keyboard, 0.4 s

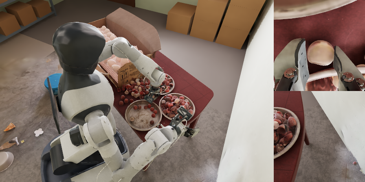R 279 836 518, 76 27 59, 60 3 -80, 126. L 130 1107 912, -3 100 4, -82 -5 57, 29. Camera 1123, 0 75 66, 100 0 0

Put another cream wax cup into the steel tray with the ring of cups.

L> r30 s1 x18
